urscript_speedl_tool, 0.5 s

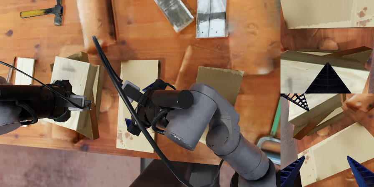R -223 666 -29, -71 70 5, 41 35 84, 103. L -406 658 -18, 19 98 -1, -7 1 -100, 0. Camera 804, -30 95 1, 95 30 0

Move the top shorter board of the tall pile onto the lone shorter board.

speedl(in_tool([0.178, -0.078, 0.039, 0.00, 0.00, 0.00]), a=5) # right
rq_move(1) # right
speedl(in_tool([-0.140, -0.021, -0.142, 0.00, 0.00, 0.00]), a=5) # left
rq_move(255) # left
